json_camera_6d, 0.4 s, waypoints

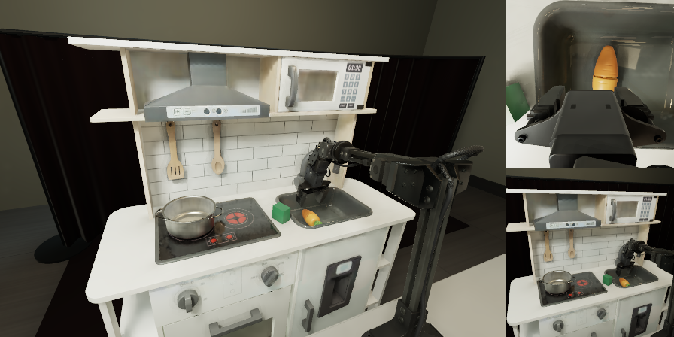R 158 84 645, -11 83 55, 92 -12 37, 51. Camera 354, 3 -93 -38
{"arm": {"position": [0.158, 0.084, 0.645], "rotation": [-0.369, -0.552, 0.748, 0.923, -0.123, 0.365], "gripper": 0.051}}

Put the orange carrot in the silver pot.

{"arm": {"position": [0.176, 0.113, 0.669], "rotation": [-0.285, -0.570, 0.771, 0.954, -0.089, 0.287], "gripper": 0.051}}
